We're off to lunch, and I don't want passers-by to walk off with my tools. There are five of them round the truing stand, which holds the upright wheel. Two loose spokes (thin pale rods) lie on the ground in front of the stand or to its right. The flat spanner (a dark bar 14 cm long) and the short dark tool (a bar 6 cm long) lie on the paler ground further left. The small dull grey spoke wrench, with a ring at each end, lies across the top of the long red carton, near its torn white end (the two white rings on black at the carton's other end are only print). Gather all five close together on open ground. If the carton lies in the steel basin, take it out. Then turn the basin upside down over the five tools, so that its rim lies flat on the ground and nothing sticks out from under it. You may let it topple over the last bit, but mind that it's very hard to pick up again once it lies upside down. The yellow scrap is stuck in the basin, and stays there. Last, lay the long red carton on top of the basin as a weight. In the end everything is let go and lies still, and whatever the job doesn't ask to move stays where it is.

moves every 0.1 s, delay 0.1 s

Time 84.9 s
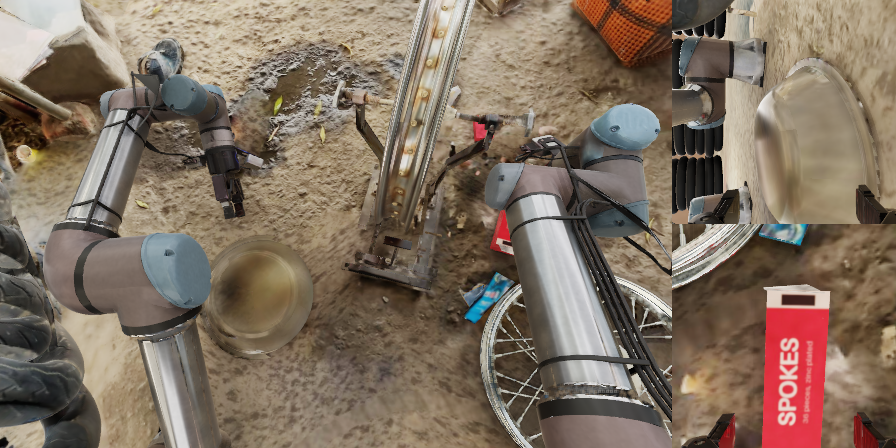C572 R603695321500600500406500533088 L425690312519536409491593535087

hold
hold
hold
hold
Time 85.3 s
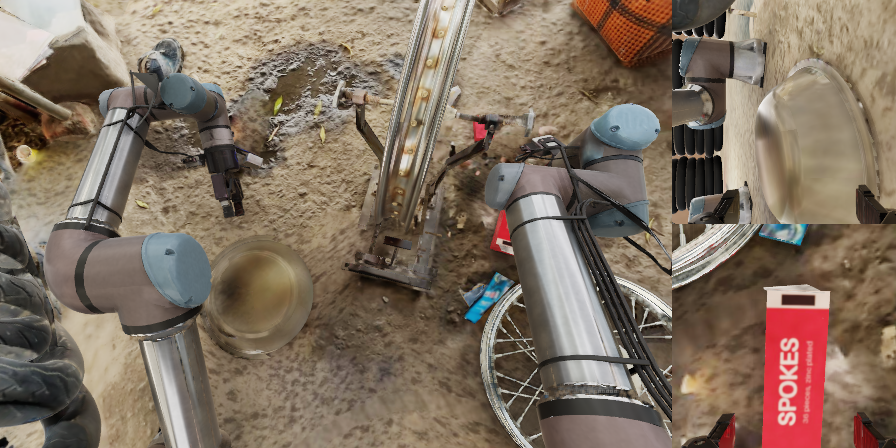C572 R603695321500600500406500533088 L424690312518536409491593535087

L499496501503500501500
L497483505508500501500
L494463510516499502500
L491435515526498502500
L488410519535498503500
L486385519544497504500
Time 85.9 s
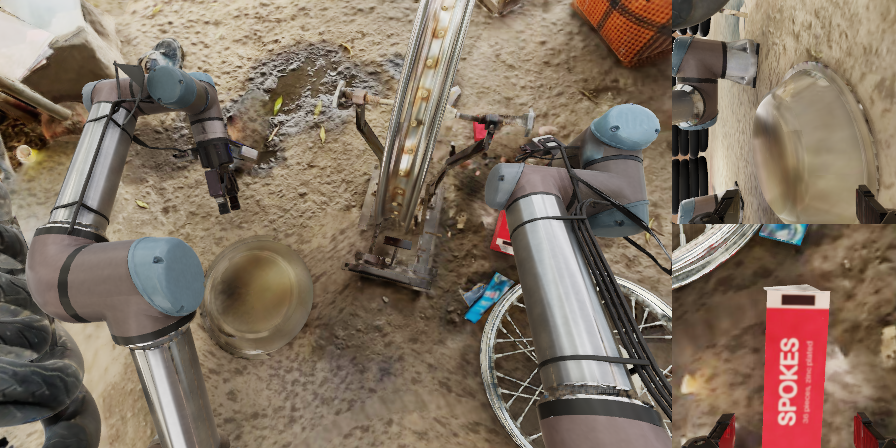C572 R603695321500600500406500533088 L423683315518547414490588546087

L484364515550497505500
L487389510540498504500
L487377503543497504500
L487368494546497505500
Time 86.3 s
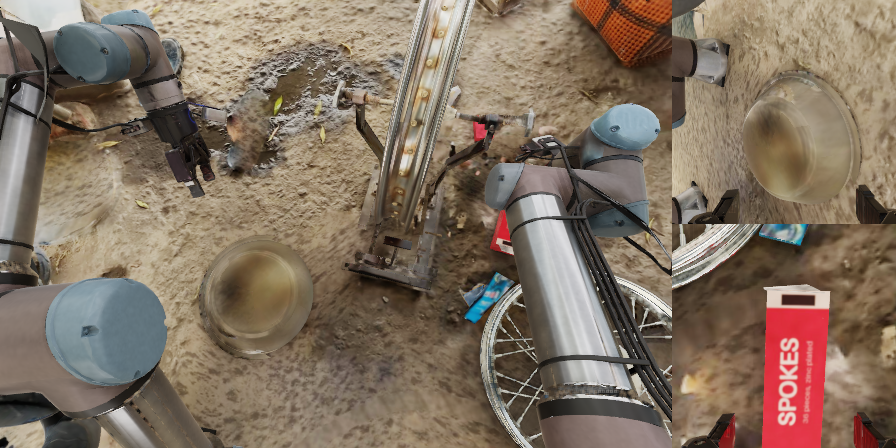C572 R603695321500600500406500533088 L420655319518575436486566574087

L490393493537498504500
L490381484541498505500
L491375476542498505500
L493401479533498504500
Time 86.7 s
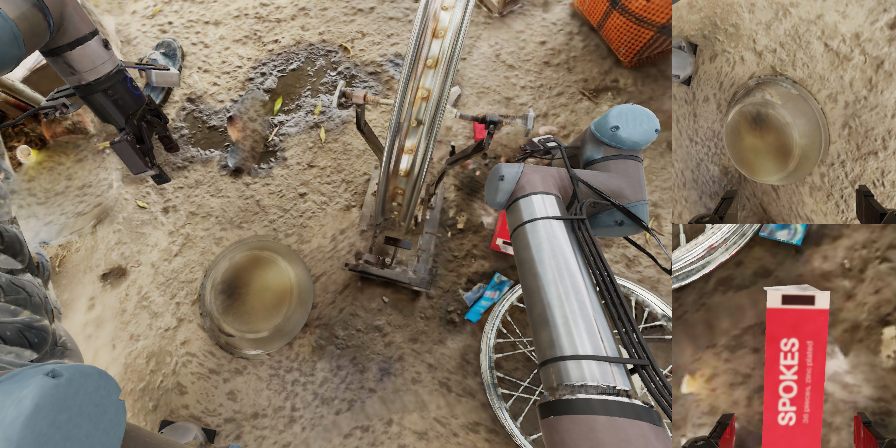C572 R603695321500600500406500533088 L417627318516592465482537591087

L494396472534498504500
L495402468532498504500
L497409467530498504500
L498426471525498504500
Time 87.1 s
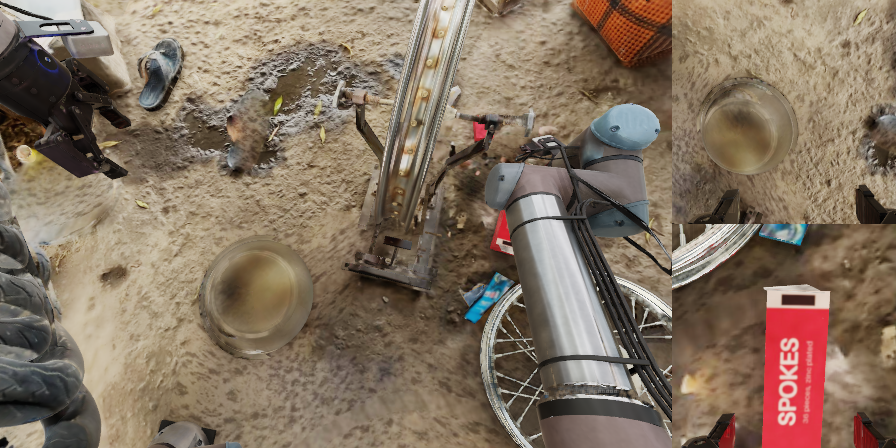C572 R603695321500600500406500533088 L415602312512599493480509598087

L499449479517499503500
L500470486510499502500
L500484492506499501500
L500492496
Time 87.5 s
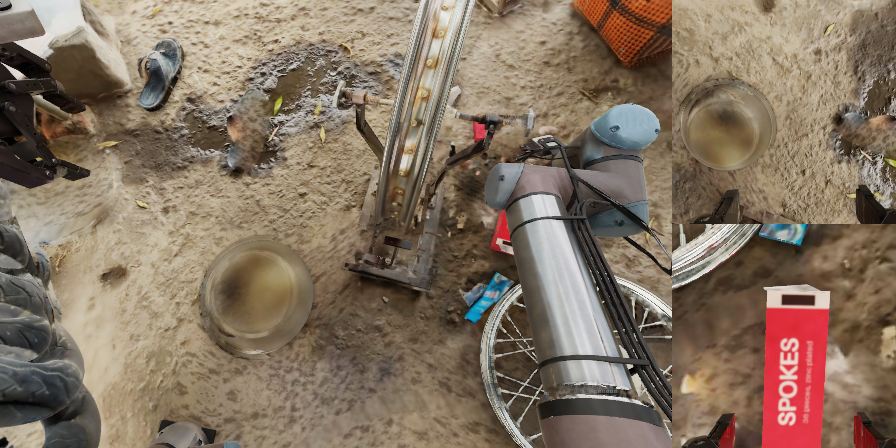C572 R603695321500600500406500533088 L415588306510599510479492597087

L500496497
L500498498
L500498499
hold
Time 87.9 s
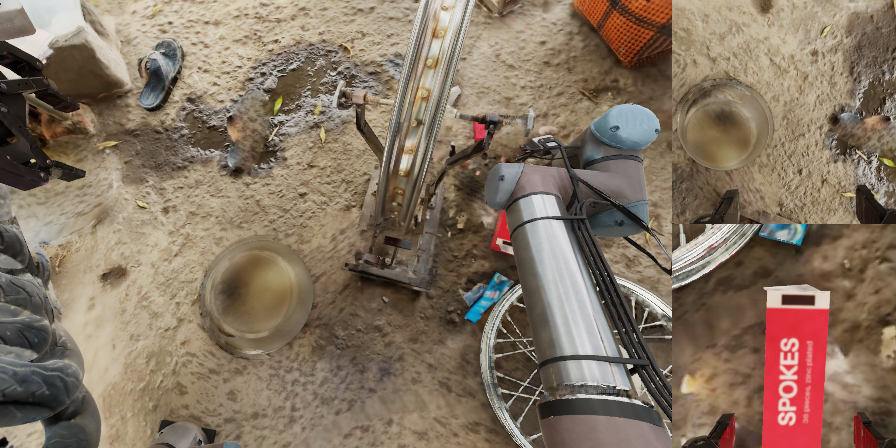C572 R603695321500600500406500533088 L415587306509599512479490597087

hold
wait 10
R500506500500500500495
R500512500500501500495
R500518500500501500495
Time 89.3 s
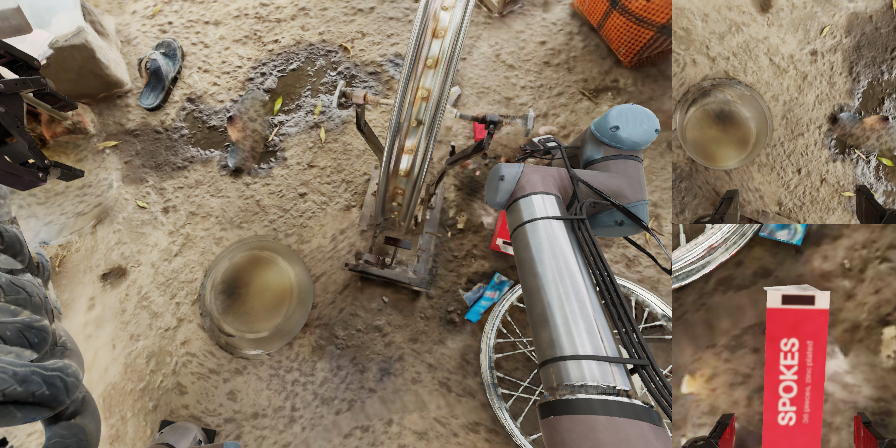C572 R603695321500600500406500533088 L415586306509599512478490597087

R500523499
R500525499500501500494
R500526499500501500495
R500527499500501500495
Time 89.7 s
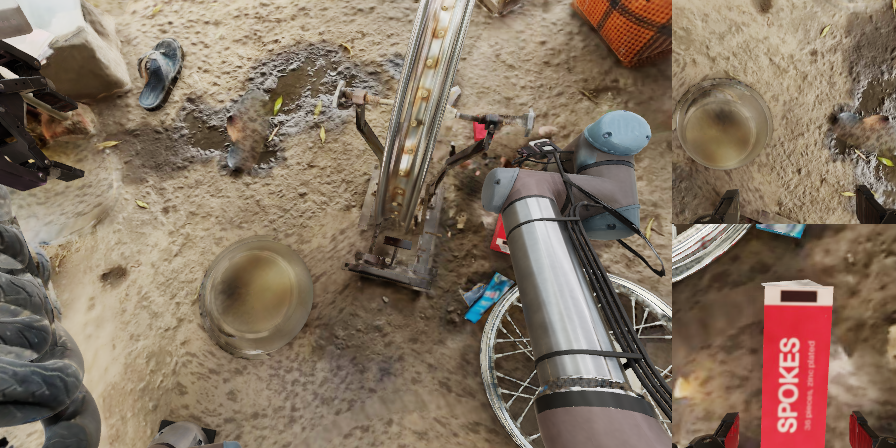C572 R603699321500600500406500534082 L415586306509599512478490597087

R500527500
R500525500
R500523500
R499519500
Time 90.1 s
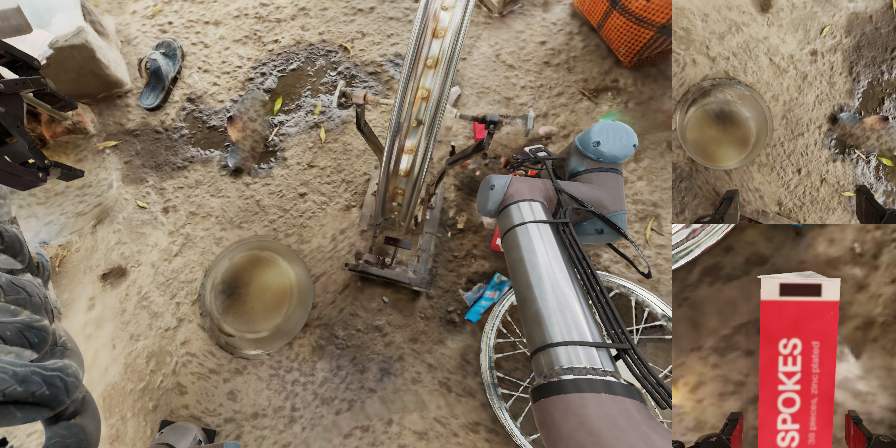C572 R603705321500600500406500534077 L415586306509599512478490597087

R499516499
R499512499499501500495
R500508499499501500495
R500505500500501500460
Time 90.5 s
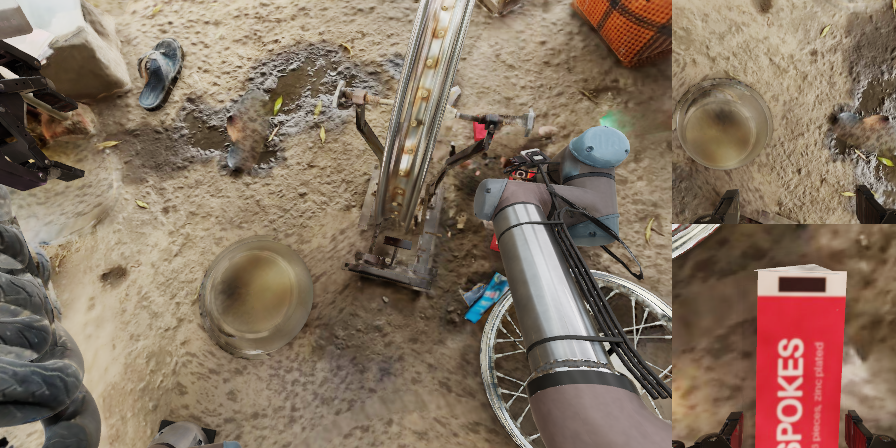C572 R603709321500600500406500535077 L415586306509599512478490597087

R500503500500500500460
R500502500500500500460
R500502500500500500460
R500496499500500500460
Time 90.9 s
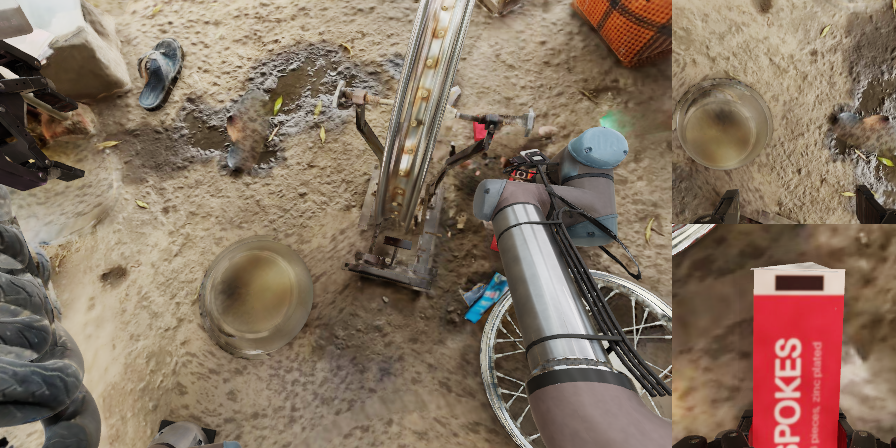C572 R603709321500600500406500535058 L415586306509599512478490597087

R499487496500500500460
R499482496499500500460
R499476497500500500460
R499475499
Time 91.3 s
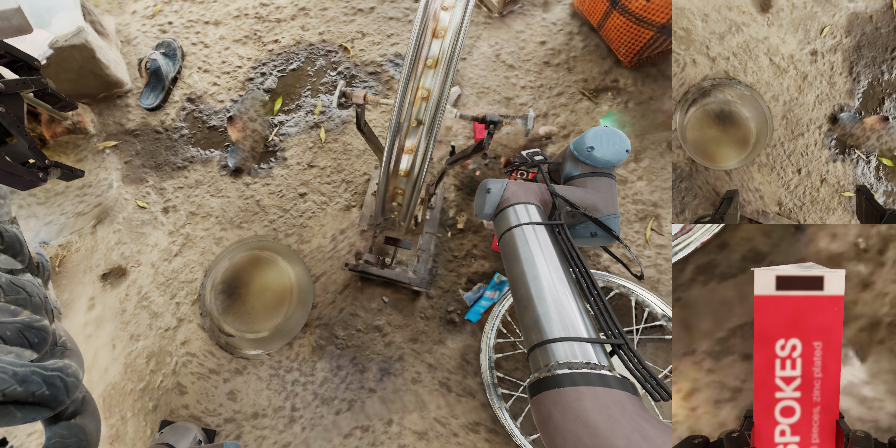C572 R603707321500600500406500535056 L415586306509599512478490597087

R500473500
R500473501
R500474501
R500474501
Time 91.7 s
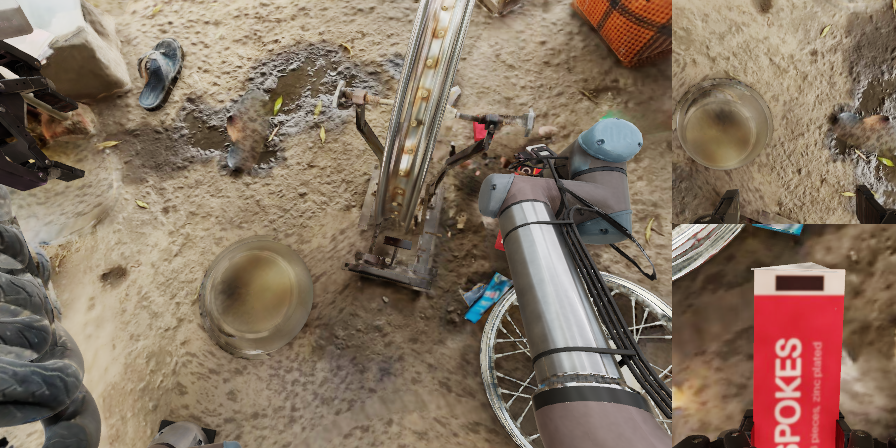C572 R603702320500600500406500535056 L415586306509599512478490597087

R500474501
R500479500
R500485500
R500491500
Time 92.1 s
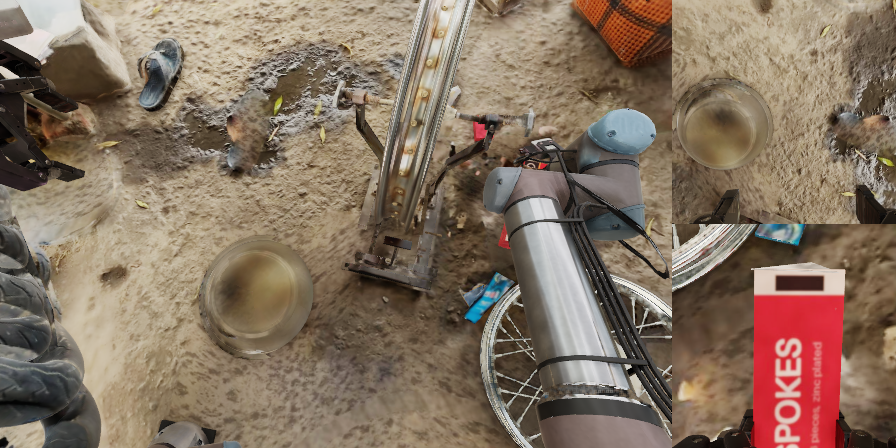C572 R603696320500600500406500535056 L415586306509599512478490597087

R500495500
R500497501
R500498501
hold
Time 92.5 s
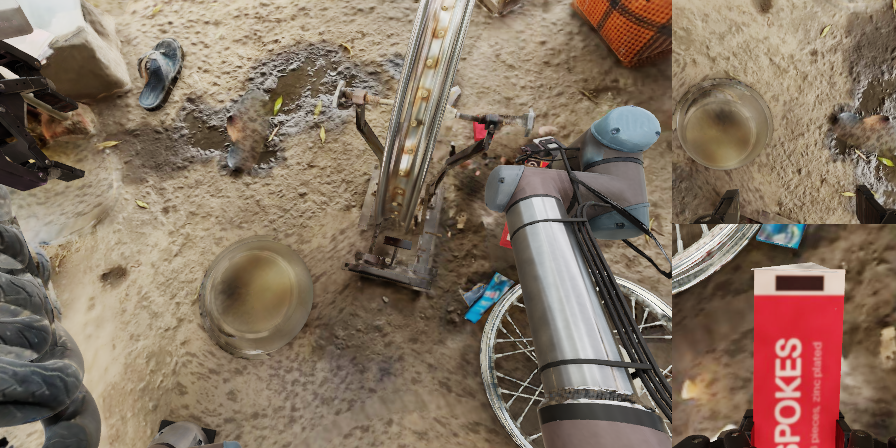C572 R603695320500600500406500535056 L415586306509599512478490597087

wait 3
R496497498
R486489492500498500490
R469477482500495500490
R451464468499492500490
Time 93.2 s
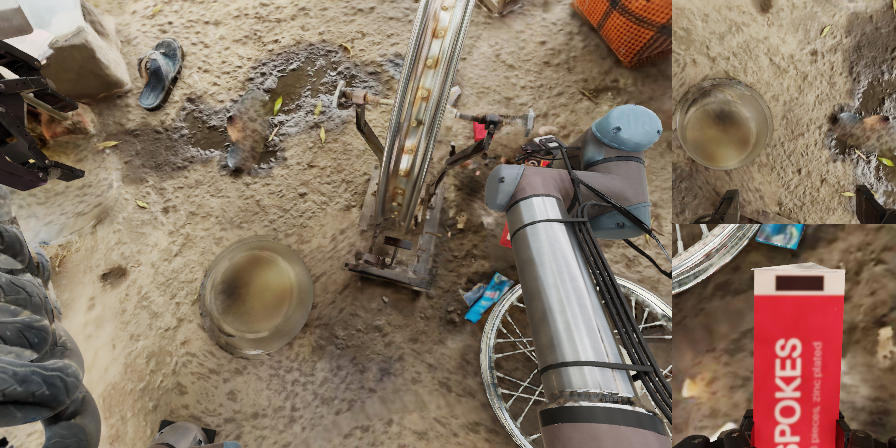C572 R602693320500600500406500535056 L415586306509599512478490597087

R433452452499488500490
R418443434499485500490
R409440416500482500490
R428454430500486500490
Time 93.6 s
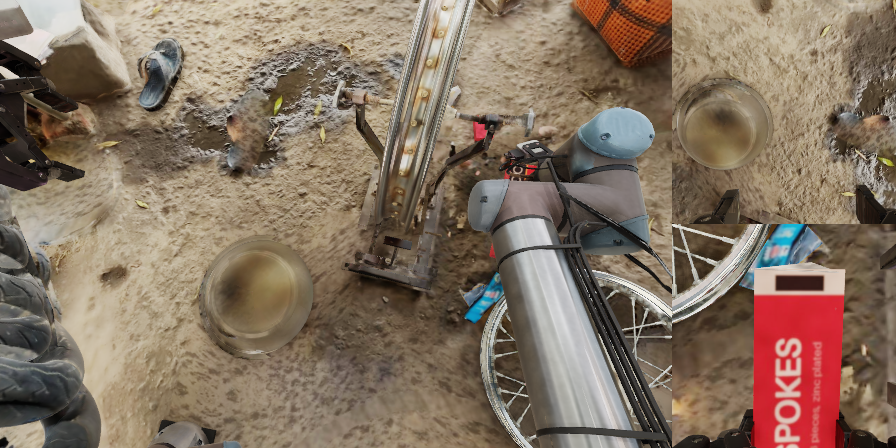C572 R587682310500600500404500526056 L415586306509599512478490597087

R427457416500484500490
R428462403500483500490
R444472420500486500490
R443476404500484500490
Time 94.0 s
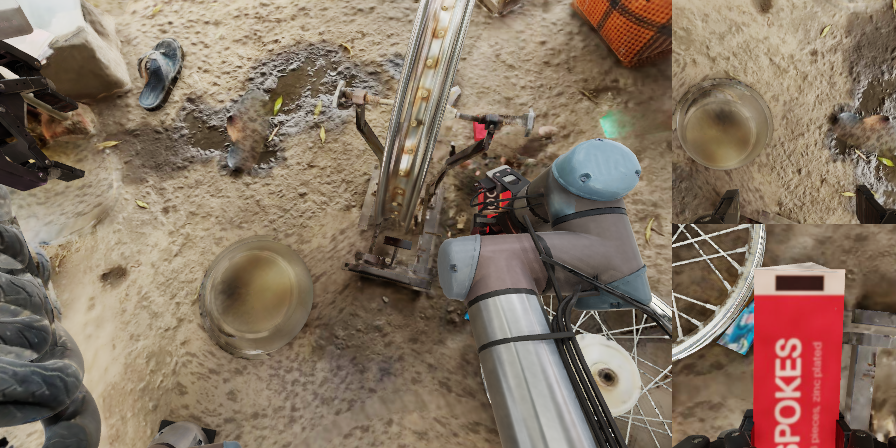C572 R569670290500600500401500513056 L415586306509599512478490597087

R447484393499482500490
R449492379499480500490
R462498402499484500490
R469507399500483500490
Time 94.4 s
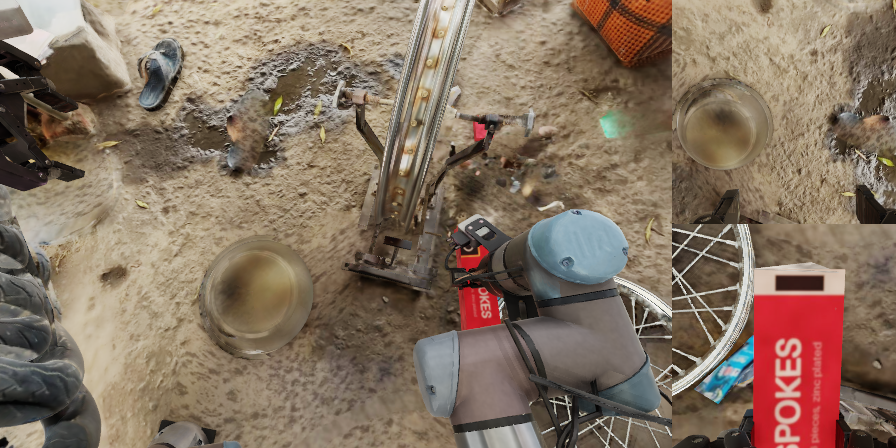C572 R556665266500600500400500499056 L415586306509599512478490597087

R476516401500483500490
R481523399500482500490
R486530403500483500490
R492533415499484500490
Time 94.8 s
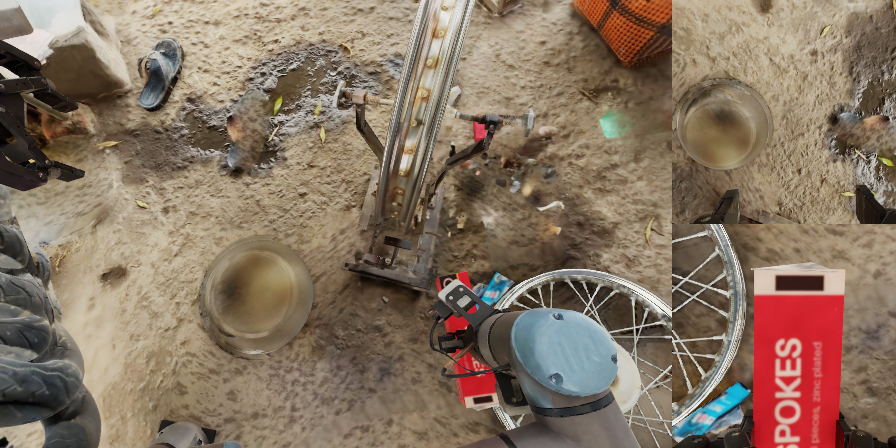C572 R549667242500600500401500485056 L415586306509599512478490597087

R496532431499487500490
R499526450499490500490
R500518468500494500490
R500511481500496500490
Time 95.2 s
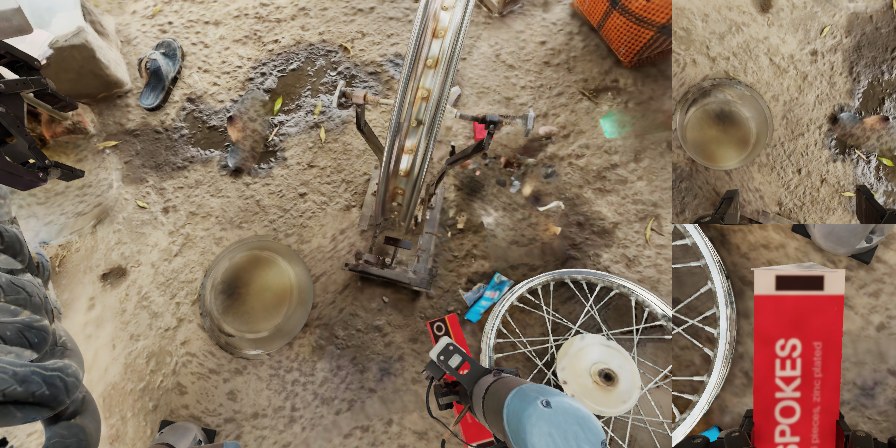C572 R547674225500600500403500474056 L415586306509599512478490597087

R500507490
R500504495
R500503498
R500502499
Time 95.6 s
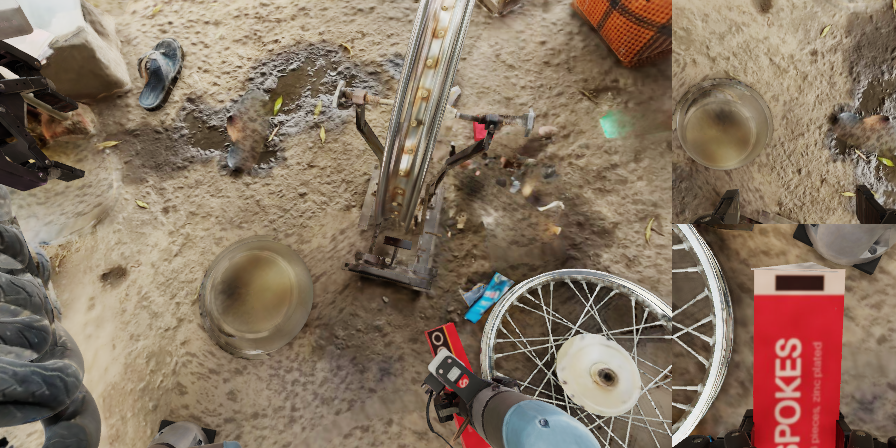C572 R547676221500600501404500472056 L415586306509599512478490597087

R500502499
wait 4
R497499503
R488494513500498500490
R473486529500497500490
R453478548500494500490
R430473565500492500490
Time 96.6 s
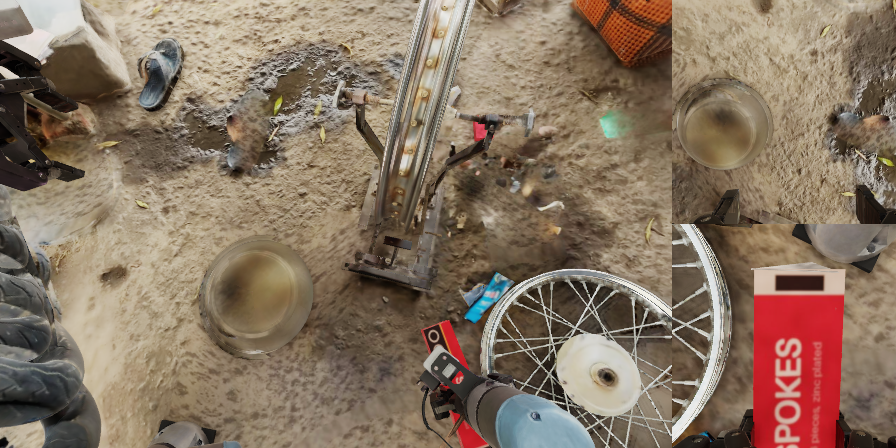C572 R545675224500600500405500470056 L415586306509599512478490597087

R405473579500490500490
R420479565500491500490
R401484570500490500490
R382491573500489500490
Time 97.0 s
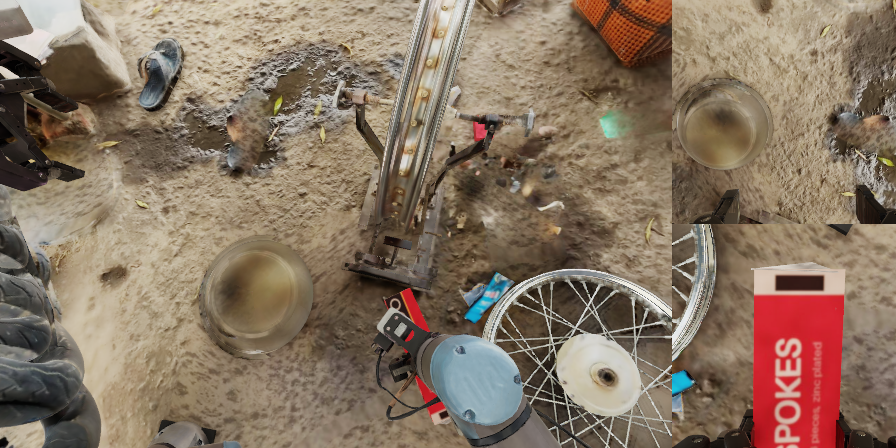C572 R527669240500600500407500463056 L415586306509599512478490597087

R402495558500491500490
R381502561500490500490
R364512558500489500490
R388512545500491500490
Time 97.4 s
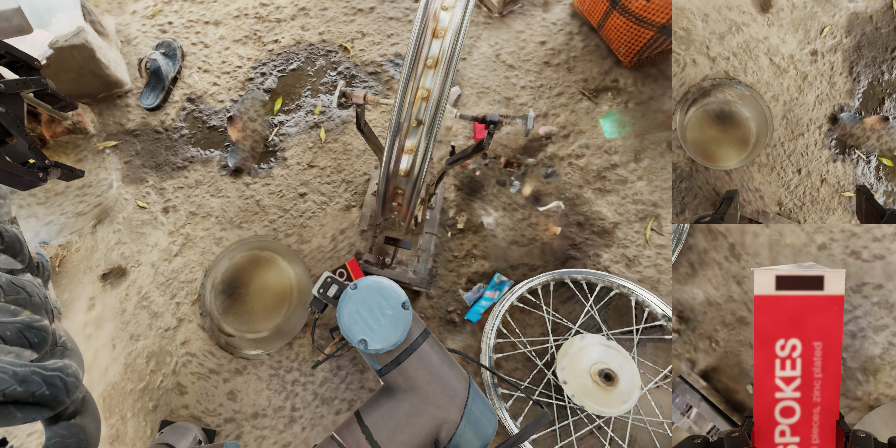C572 R501667255500600500410500456056 L415586306509599512478490597087

R372521542500490500490
R365530534500490500490
R392526525500492500490
R387532519500492500490
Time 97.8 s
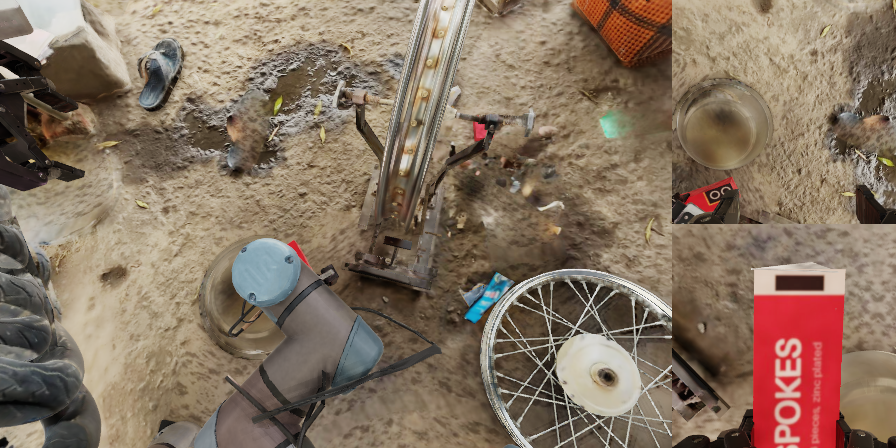C572 R471671266500600500414500448056 L415586306509599512478490597087

R393535513500492500490
R400536508500493501490
R418531505500494501490
R444522502500496501490
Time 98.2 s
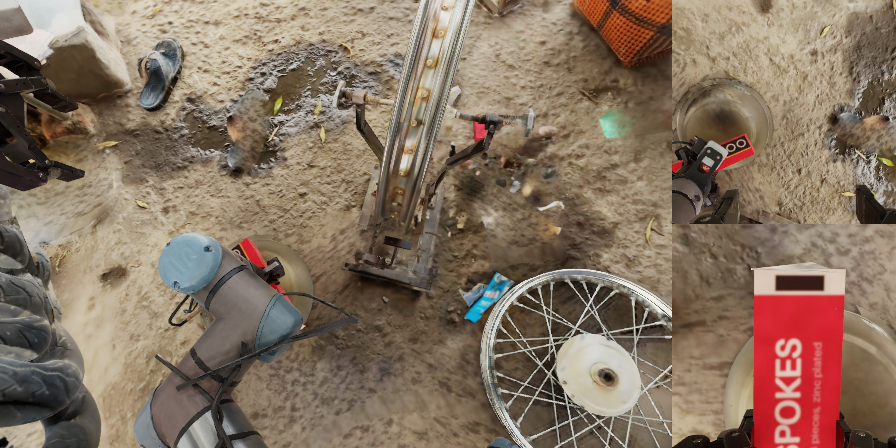C572 R446679269501600500418500443056 L415586306509599512478490597087

R466513501
R482507500
R491503500
R495501501
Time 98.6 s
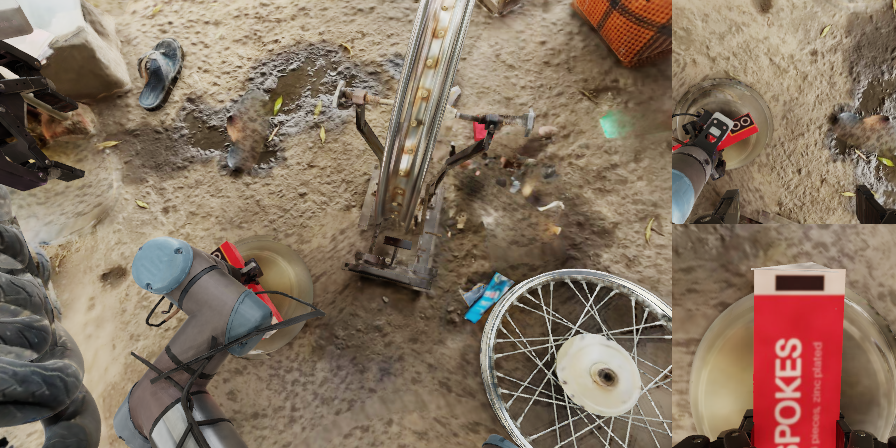C572 R435683270500600500420500440056 L415586306509599512478490597087

R497500501
hold
hold
hold
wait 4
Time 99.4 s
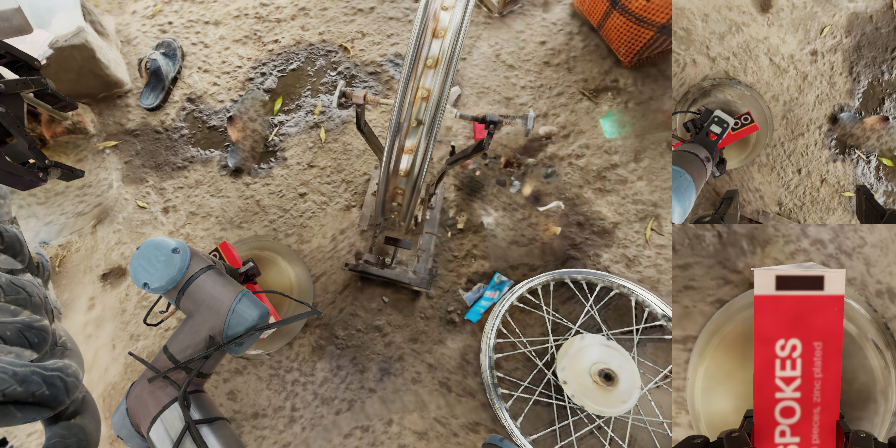C572 R434684270500600500420500440056 L415586306509599512478490597087

hold
R501507500
R501513500
R501518500
R501517499
R501516500
R501513500
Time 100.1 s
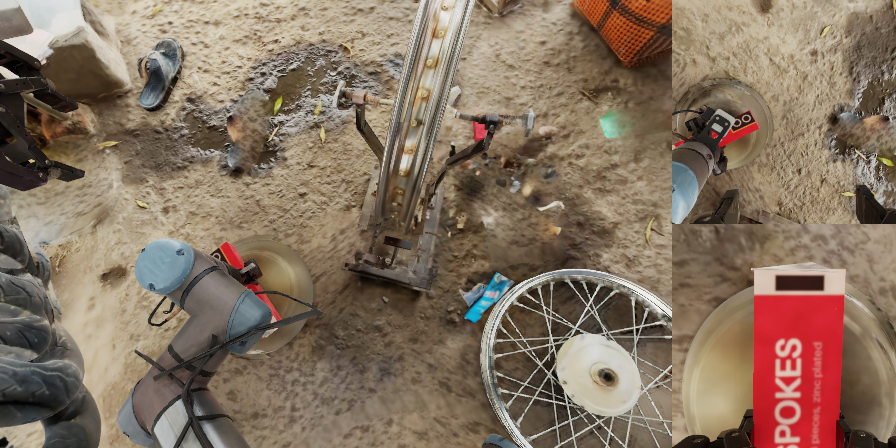C572 R434687270500600500420500440056 L415586306509599512478490597087

R501510500500500500531
R501506500500500500531
R501504500500500500531
R501503500500500500531
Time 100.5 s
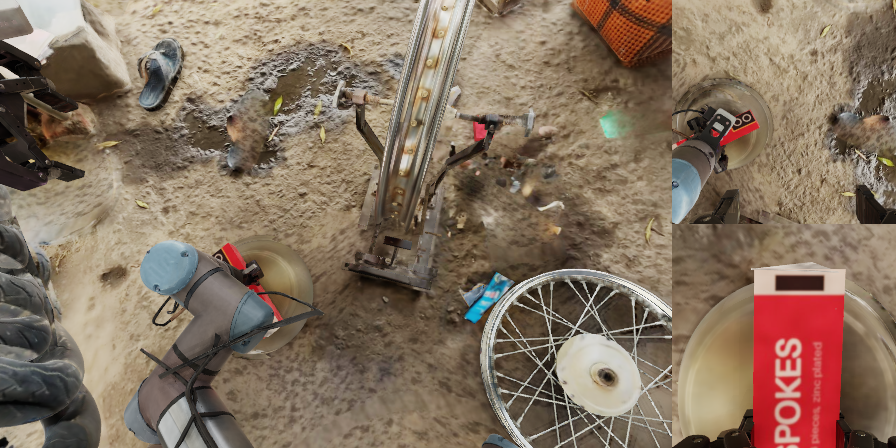C572 R434689270500600500420500440059 L415586306509599512478490597087

R501496500500500499525
R501490499500500499510
R501484499
R500479500
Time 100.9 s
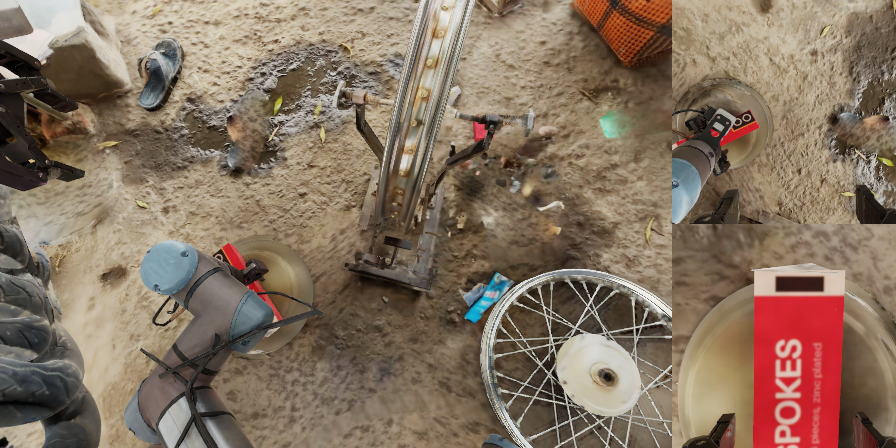C572 R434689270500600499420500440087 L415586306509599512478490597087

R500475500
R500474500
R501474500
R501474500
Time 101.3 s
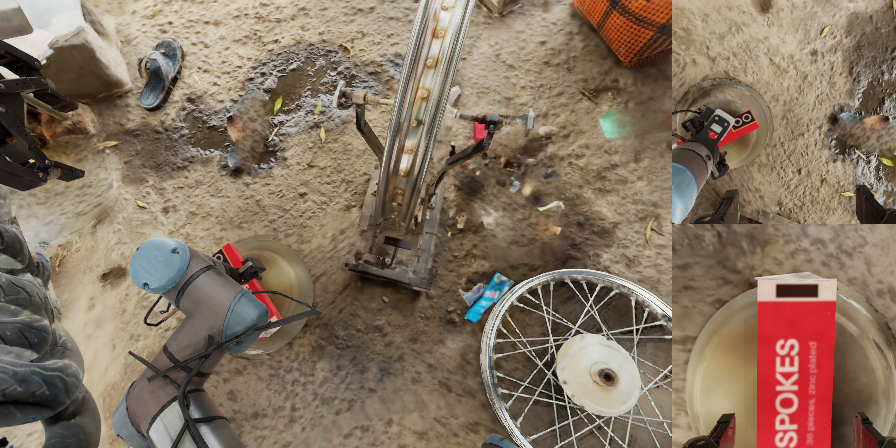C572 R434684270500600500420500440087 L415586306509599512478490597087

R501474500
R501474500
R501479500
R500485500
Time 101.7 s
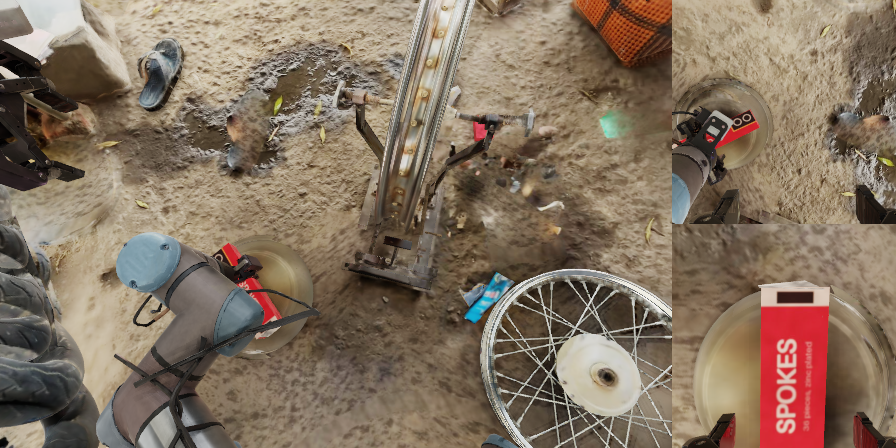C572 R434678270500600500420500440087 L415586306509599512478490597087

R500491500
R500495500
R501497500
R501498500
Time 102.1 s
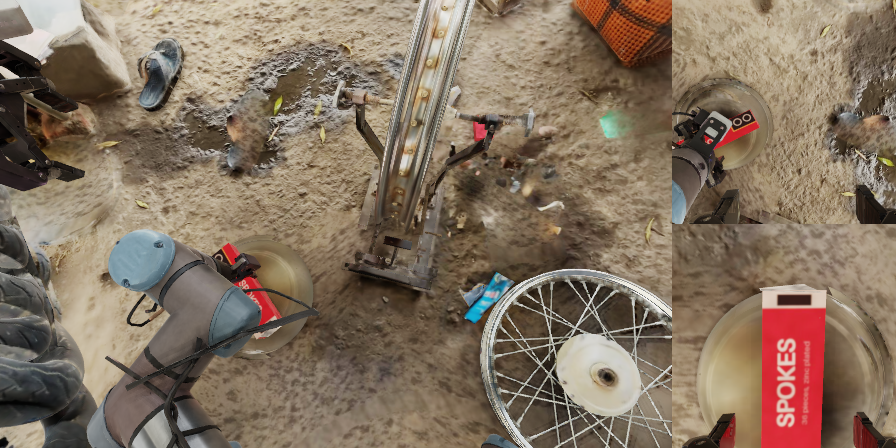C572 R434675270500600500420500440087 L415586306509599512478490597087

hold
hold
hold
hold
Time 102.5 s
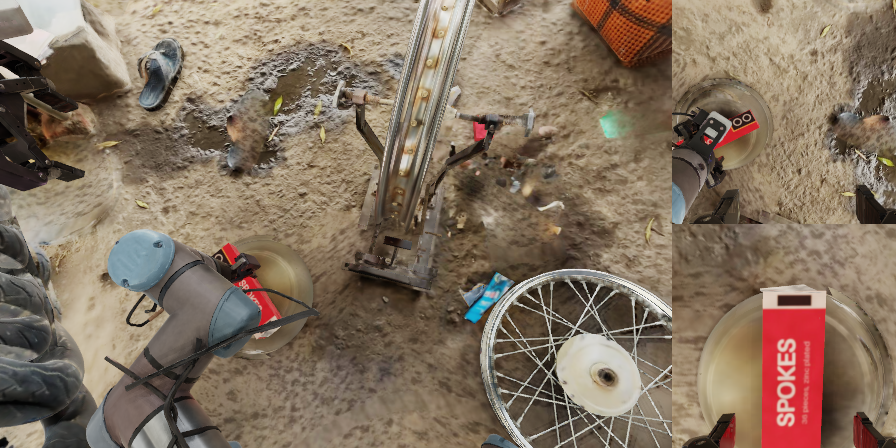C572 R434675270500600500420500440087 L415586306509599512478490597087

hold
hold
hold
hold
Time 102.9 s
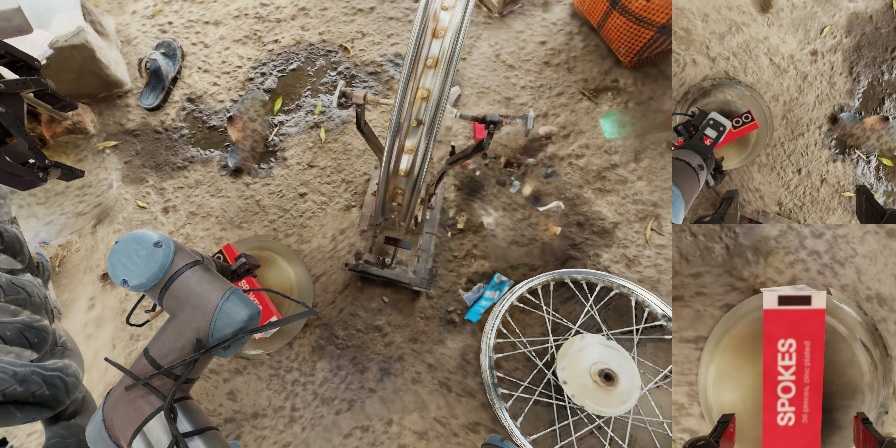C572 R434675270500600500420500440087 L415586306509599512478490597087

hold
hold
hold
hold
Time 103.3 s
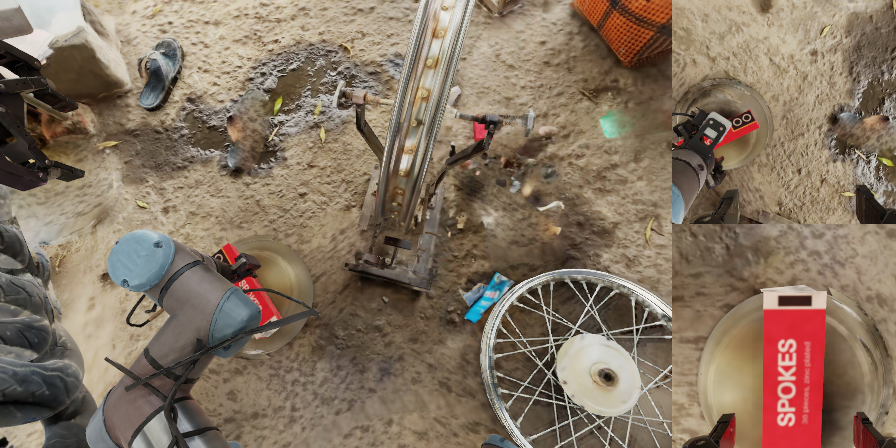C572 R434675270500600500420500440087 L415586306509599512478490597087

done
